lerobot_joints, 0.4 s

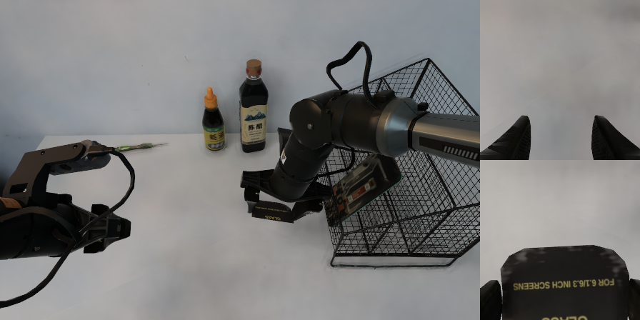R joints 37 108 -80 7 54 37, 317 -31 114, 8 21 -97, -6 -97 -21, 75. L joints -5 56 -38 -27 46 12, 228 207 198, 46 -33 -82, -16 -94 29, 36. Camera 16 21 556, 69 1 -73, 0 -100 -2
{"right_j1.pos": 36.7, "right_j2.pos": 108.3, "right_j3.pos": -80.1, "right_j4.pos": 6.8, "right_j5.pos": 54.2, "right_j6.pos": 36.9, "right_grip.pos": 76, "left_j1.pos": -5.2, "left_j2.pos": 55.9, "left_j3.pos": -37.6, "left_j4.pos": -26.9, "left_j5.pos": 46.5, "left_j6.pos": 12.2, "left_grip.pos": 36}

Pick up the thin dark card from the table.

{"right_j1.pos": 28.2, "right_j2.pos": 97.2, "right_j3.pos": -68.5, "right_j4.pos": 33.7, "right_j5.pos": 47.4, "right_j6.pos": -13.2, "right_grip.pos": 62, "left_j1.pos": -6.7, "left_j2.pos": 64.5, "left_j3.pos": -43.5, "left_j4.pos": -37.5, "left_j5.pos": 49.7, "left_j6.pos": 13.3, "left_grip.pos": 36}
